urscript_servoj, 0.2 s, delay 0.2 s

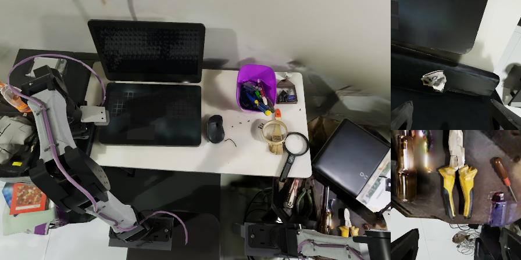R joints -88 104 65 -51 0 -87, 12 -541 150, 0 1 -100, -1 -100 -1, 72. L joints 32 110 98 -78 -3 106, 304 432 259, -2 5 -100, -96 -27 1, 65. Camera 56 58 1003, 33 1 -94, 6 -100 1
servoj([-1.5356, 1.8229, 1.1388, -0.8952, -0.0027, -1.5252]) # right
rq_move(51) # right
servoj([0.5602, 1.9225, 1.7191, -1.3586, -0.0548, 1.8550]) # left
rq_move(69) # left

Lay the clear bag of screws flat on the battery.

rq_move(50) # right
servoj([0.5615, 1.9297, 1.7210, -1.3542, -0.0560, 1.8600]) # left
rq_move(67) # left
